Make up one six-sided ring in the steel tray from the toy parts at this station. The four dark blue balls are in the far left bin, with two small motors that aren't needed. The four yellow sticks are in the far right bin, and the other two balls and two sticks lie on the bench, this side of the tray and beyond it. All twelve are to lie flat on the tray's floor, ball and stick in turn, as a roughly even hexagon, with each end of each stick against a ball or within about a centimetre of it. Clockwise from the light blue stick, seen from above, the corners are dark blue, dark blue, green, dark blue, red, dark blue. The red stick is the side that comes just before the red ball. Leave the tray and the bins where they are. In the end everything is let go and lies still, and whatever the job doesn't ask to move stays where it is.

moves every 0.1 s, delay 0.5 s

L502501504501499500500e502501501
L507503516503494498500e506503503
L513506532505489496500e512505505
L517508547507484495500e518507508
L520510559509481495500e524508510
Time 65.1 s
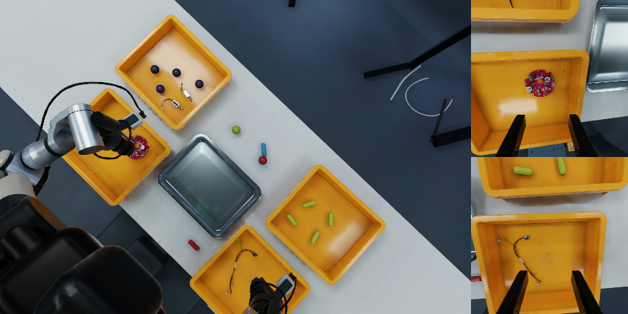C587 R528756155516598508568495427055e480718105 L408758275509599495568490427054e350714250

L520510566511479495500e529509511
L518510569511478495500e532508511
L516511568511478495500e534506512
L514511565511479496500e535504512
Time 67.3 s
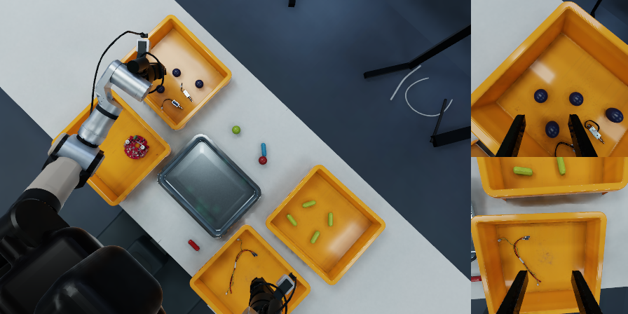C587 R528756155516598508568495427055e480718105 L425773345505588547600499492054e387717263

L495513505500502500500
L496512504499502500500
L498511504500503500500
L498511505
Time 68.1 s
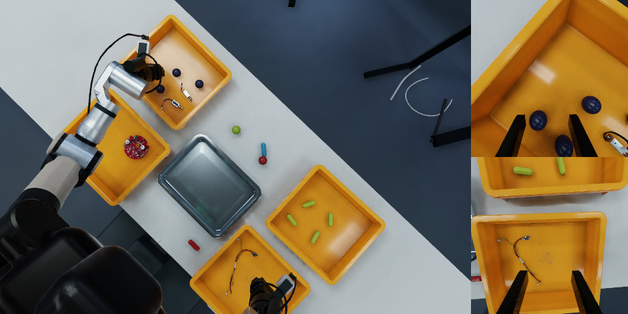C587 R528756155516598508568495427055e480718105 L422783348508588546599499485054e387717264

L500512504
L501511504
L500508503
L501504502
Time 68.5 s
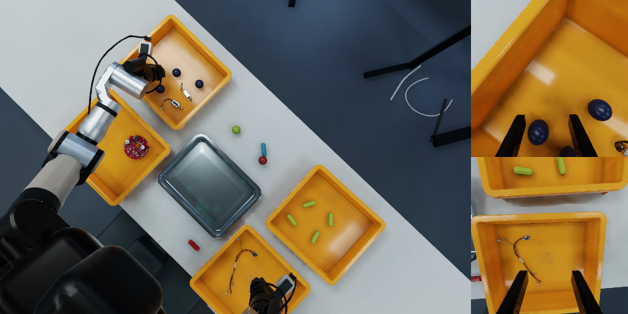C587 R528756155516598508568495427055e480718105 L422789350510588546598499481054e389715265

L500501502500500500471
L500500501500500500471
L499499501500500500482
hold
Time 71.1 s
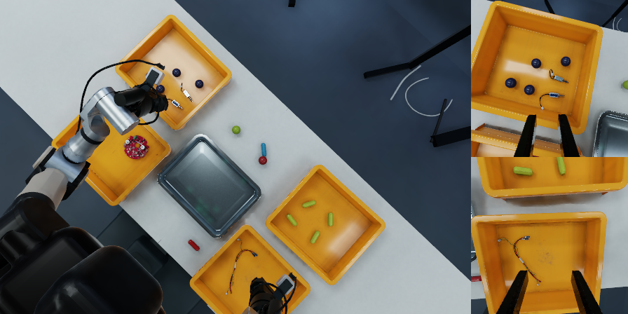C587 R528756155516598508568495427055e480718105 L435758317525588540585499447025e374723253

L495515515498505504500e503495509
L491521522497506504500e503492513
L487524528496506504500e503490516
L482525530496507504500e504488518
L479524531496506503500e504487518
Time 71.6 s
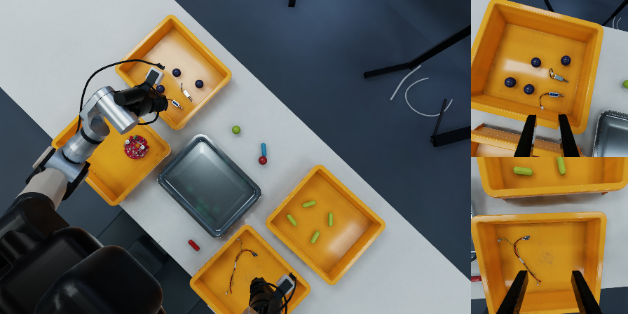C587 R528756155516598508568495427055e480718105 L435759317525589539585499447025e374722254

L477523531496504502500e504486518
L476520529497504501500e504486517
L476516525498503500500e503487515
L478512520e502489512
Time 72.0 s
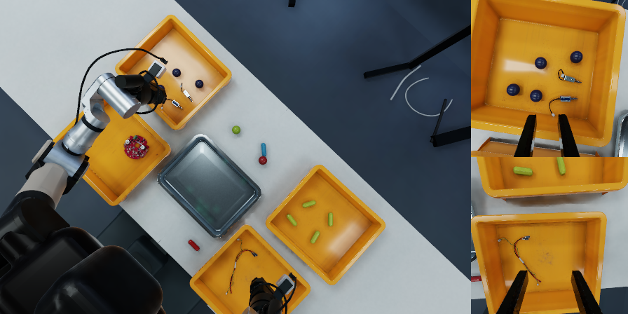C587 R528756155516598508568495427055e480718105 L430769328524592531578501437025e375719259

L483508515e501491509
L490504509e501494506
L495501504e501497503
hold
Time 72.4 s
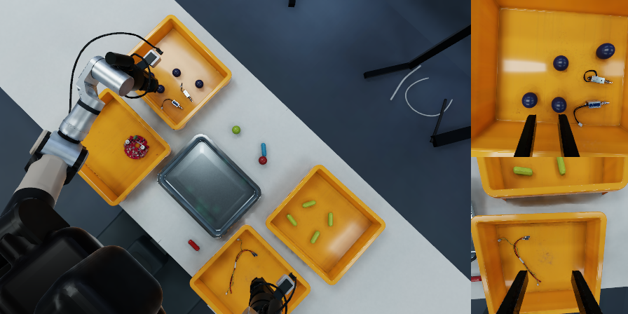C587 R528756155516598508568495427055e480718105 L421778339524594525573500432025e377714266

hold
hold
hold
L500505501500501500527
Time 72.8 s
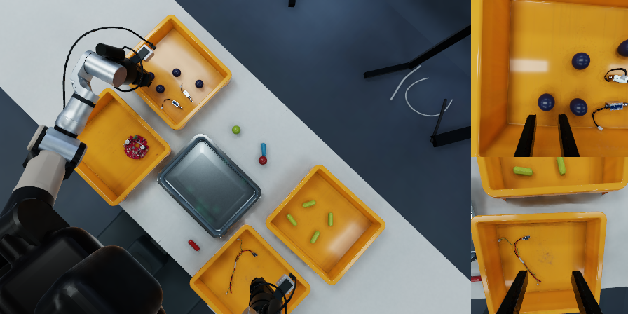C587 R528756155516598508568495427055e480718105 L416781342524594525573499432025e377712268

L500510502500501500527
L501512501499500500516
L503513500
L504513500
L503513500
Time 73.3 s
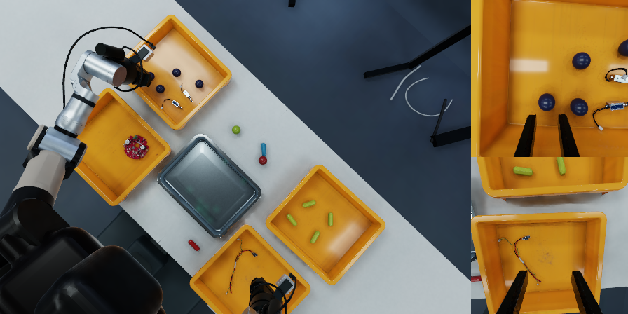C587 R528756155516598508568495427055e480718105 L416781343524594525573499432031e377711268

L503513500
L503513500
L504513499
L504513500
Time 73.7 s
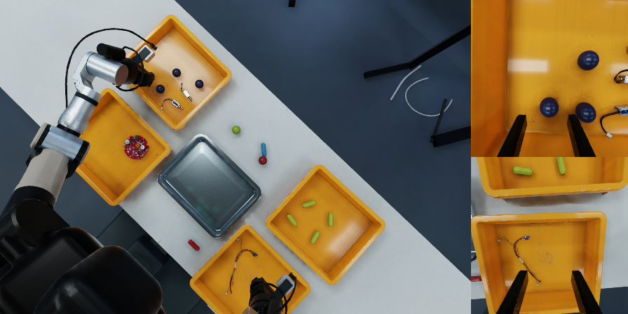C587 R528756155516598508568495427055e480718105 L416786344524594524573499432051e381711270

L503510499
L503506499
L502503499500500500473
L502501499500500500473
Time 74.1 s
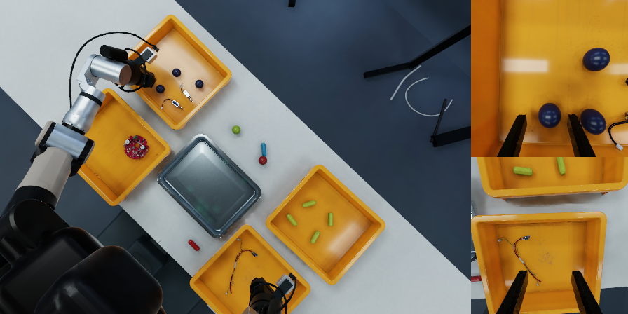C587 R528756155516598508568495427055e480718105 L417791344524594525573499432051e384709271

L501501499500500500484
L500502498500500500493
L500501499500500500493
L500501499500500500493
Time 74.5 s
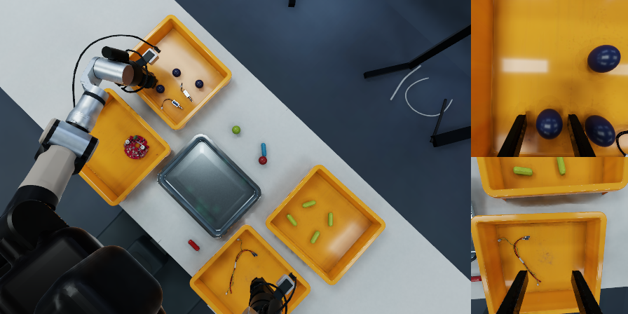C587 R528756155516598508568495427055e480718105 L417794345524594524573499432041e387708272

L499492498
L498483497
L500470490500502501490
L501461483500503501490
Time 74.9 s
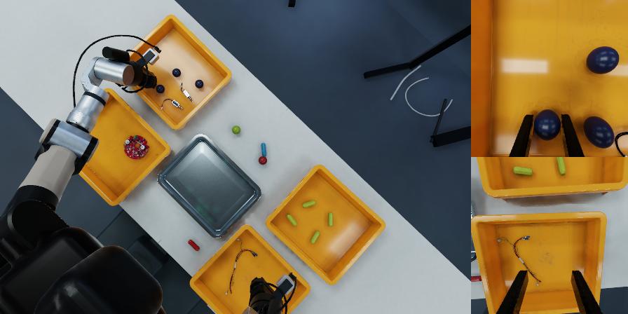C587 R528756155516598508568495427055e480718105 L417794345524594525573499432033e386709271

L507461475501506500490
L511466469501506500490
L515469465501506500490
L516470464500506500490
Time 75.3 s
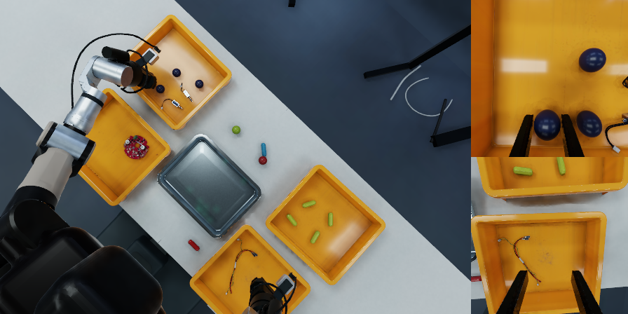C587 R528756155516598508568495427055e480718105 L418787342524594523573498431033e381711269

L516471464500507500490
L517471464501507500490
L516475467500506500490
L514478472500505500490
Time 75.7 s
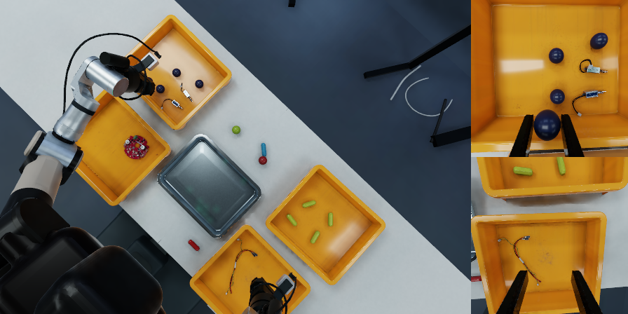C587 R528756155516598508568495427055e480718105 L422774332526594522568499427033e372715264

L507488485
L502496495e495497502
Le495496503
hold
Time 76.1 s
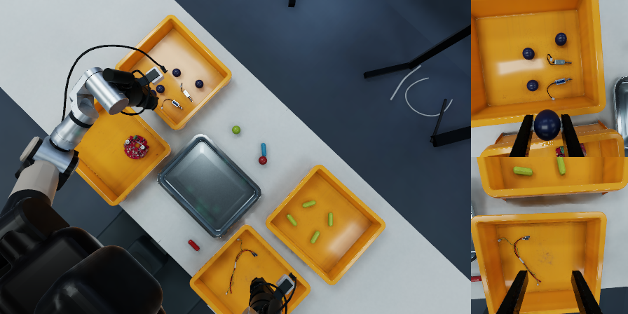C587 R528756155516598508568495427055e480718105 L430761315527594520560499420033e369717260

hold
hold
hold
hold
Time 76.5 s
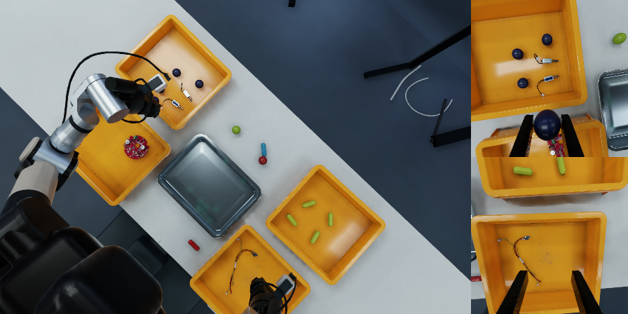C587 R528756155516598508568495427055e480718105 L431758311528594519559499419033e368717260

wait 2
R501502504e501501502
R502506517503500501500e505504507
R504512535506500501500e510507515
R505517551508499501500e514509523
R503520565510498502500e518510530
R501520577511497502500e521510537
R497520584510496501500e523508543
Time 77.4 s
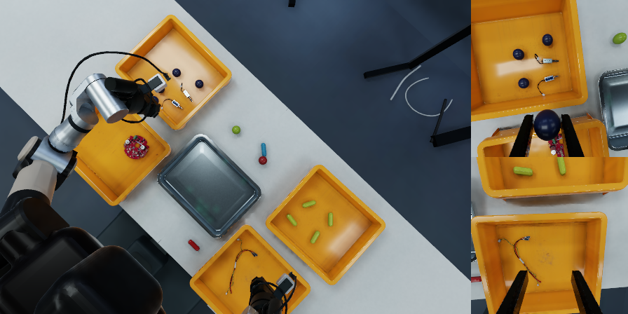C587 R529757158516598510568496427055e482719107 L431758312528594519558499419033e368716260

R493518589509495499500e524505547
R489516589508494497500e524501549
R487513587507493496500e522497550
R487510581506492494500e521493550
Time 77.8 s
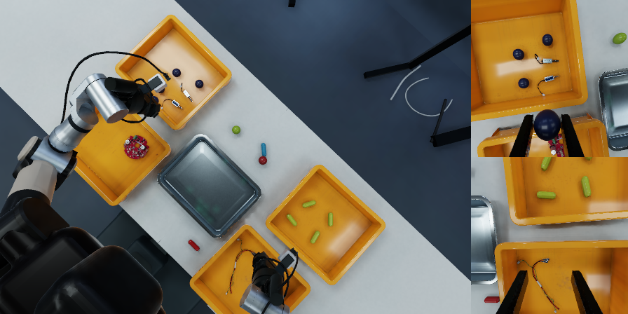C587 R530763179514597521569506428055e487721116 L431758312528594519559499419033e368716260

R489507574505492491500e518490548
R491505564504492490500e515487544
R494502555504492490500e513486539
R498499546504493489500e510486533
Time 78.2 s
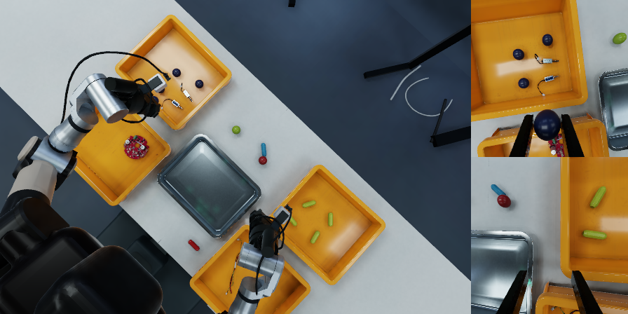C587 R527772219514592535574513435055e497722136 L431758312528594519559499419033e368716260

R500498536503494490500e507487527
R501498526502496493500e505490520
R502498515501498496500e503493512
R500499506e501497504
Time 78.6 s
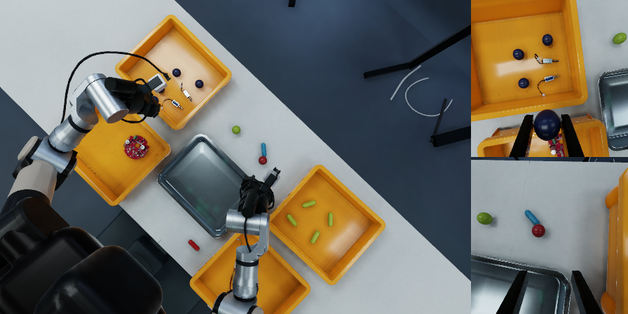C587 R524774246522587544582507444055e504718154 L431758312528594519559499419033e368716260

hold
hold
hold
hold
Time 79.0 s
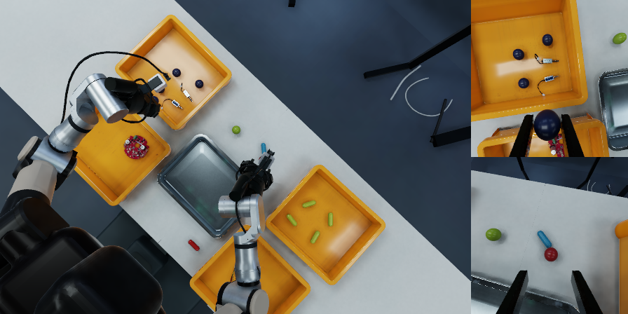C587 R524774257528583548586501449055e506714162 L431758312528594519559499419033e368716260

L503503497e501501499
L509509489500500501490e503503498
L517517477500500503490e506505496
L525524464500501504490e509507494
L532527454500503503490e512509492
L535528446500504502490e513510491
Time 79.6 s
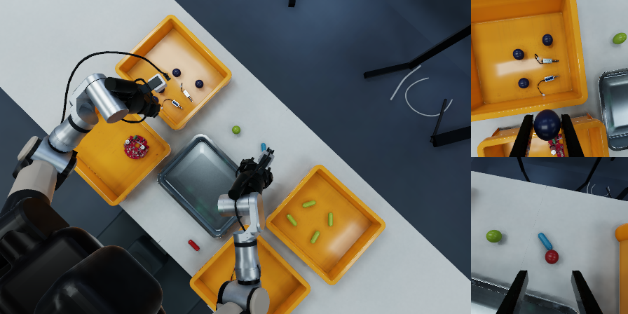C587 R524774257528583548586500449055e507714163 L432758311528594519559499419033e368717260

L535526439500504501490e513510490
L533523434500504500490e512509489
L530519433500505498490e511509489
L525515436500505497490e509508490
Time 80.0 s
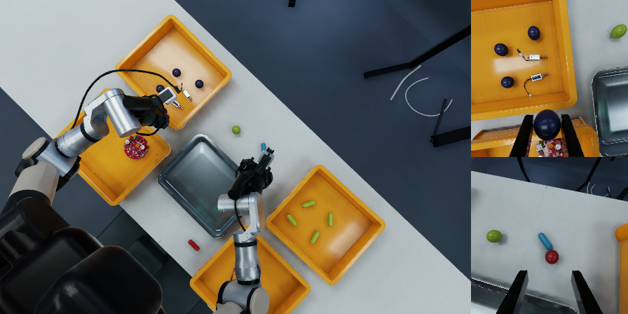C587 R524774258528583548586500449055e507714163 L439765301524595520559502419033e370719258

L519510444500504496490e508506491
L514506456499504497490e506505493
L508503473499503498490e504503496
L504501490e502501498
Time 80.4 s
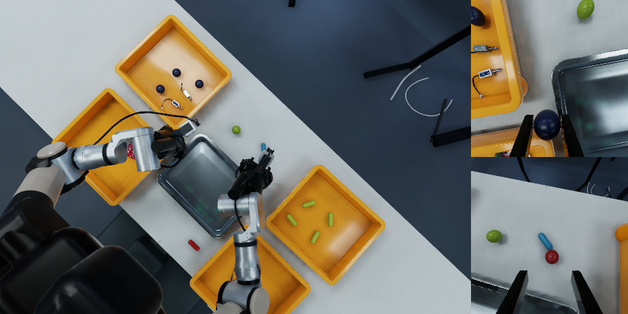C587 R524773258528583548586500449055e507714163 L453777273525595519555502416033e375723254

L502500498
hold
hold
hold
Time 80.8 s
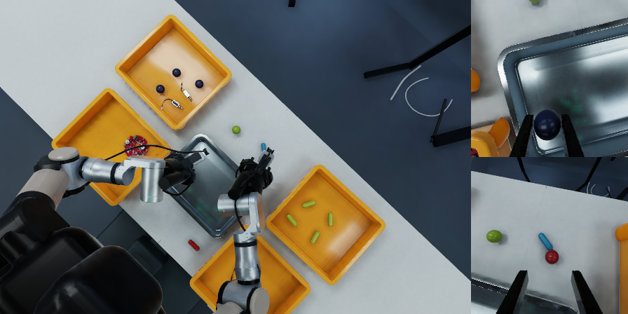C587 R524773258528583548586500449055e507714163 L459780255529594516551499414033e377725251

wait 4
R502505501 L500503500
R503510501 L499506500
R503512501 L499508500
R503513501 L499508500
R503513502 L500508500
R503513502 L500508499
